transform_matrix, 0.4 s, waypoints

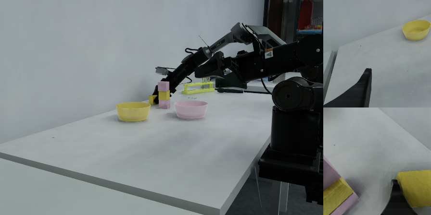R 571 -121 19, 44 60 -66, 80 -60 -1, 35. L 180 290 171, 96 -4 -28, -13 -94 -30, 100. Camera -63 967 245, 47 -86 -20, -88 -48 0
right matrix: 0.406 0.800 0.442 0.571 0.526 -0.600 0.603 -0.121 0.748 -0.012 -0.664 0.019; gripper: 0.035
left matrix: 0.249 -0.131 0.959 0.180 -0.328 -0.944 -0.043 0.290 0.911 -0.304 -0.278 0.171; gripper: 0.100

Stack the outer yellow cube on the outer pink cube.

right matrix: 0.405 0.799 0.444 0.568 0.524 -0.601 0.603 -0.120 0.749 -0.012 -0.662 0.057; gripper: 0.000
left matrix: 0.249 -0.131 0.960 0.180 -0.327 -0.944 -0.044 0.290 0.911 -0.303 -0.278 0.172
